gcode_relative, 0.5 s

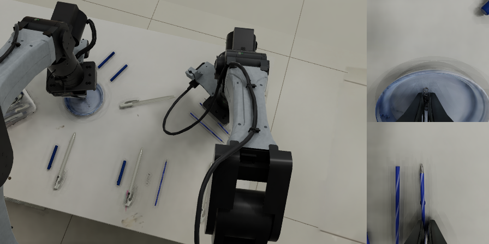R 444 -125 13, 4 8 -100, 86 -51 0, 7. L 413 205 15, -1 0 -100, 29 -96 0, 7. Camera 134 -104 812, 31 7 -95, 22 -97 0

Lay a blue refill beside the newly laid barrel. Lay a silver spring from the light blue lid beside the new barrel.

T1 G91 G1 X1.0 Y-1.4 Z13.8 A0.2 B-0.3 C-0.2 S0.0
T2 G91 G1 X0.3 Y0.0 Z12.4 A0.0 B-0.1 C0.0 S0.0
